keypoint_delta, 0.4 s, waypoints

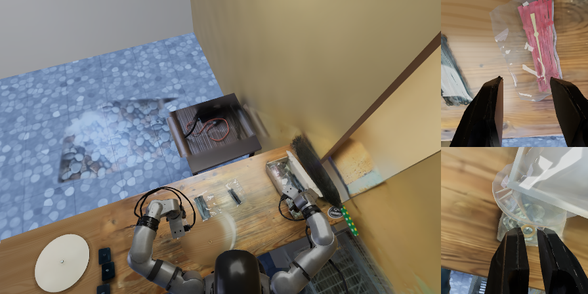R 332 1007 238, 2 100 -1, 75 -1 66, 12. L -182 967 191, -1 100 -1, -96 -1 -28, 40. Camera 1041, 0 88 48, 100 0 0

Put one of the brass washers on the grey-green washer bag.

R499502501500499504493500498 L500500500500500500500500500
